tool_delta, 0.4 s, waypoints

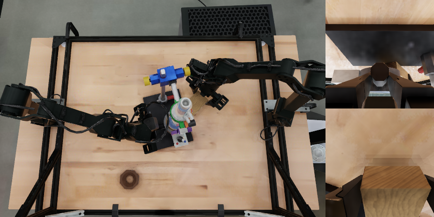R 153 914 244, -16 97 -16, 72 1 -69, 60. L -20 876 118, 69 70 18, -25 0 97, 22. Camera 949, -1 98 21, 100 1 0

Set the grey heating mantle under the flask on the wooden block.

R474499507500499500459 L500500500500500500478
